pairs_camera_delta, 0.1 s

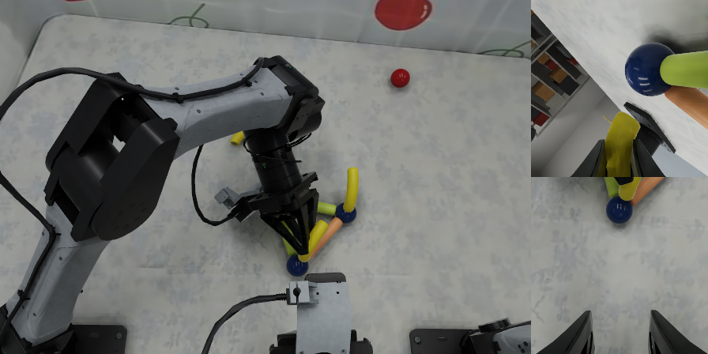R 55 193 508, -2 -6 100, 100 -6 2, 36. L 54 94 615, 33 93 15, 47 -30 83, 17. Camera 678, -1 -41 -91

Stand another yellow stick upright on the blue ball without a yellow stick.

R: grip=+1 | L: position x=-5 y=+2 z=-5 rotation rx=-2.7 ry=-2.1 rz=+0.3 grip=-14
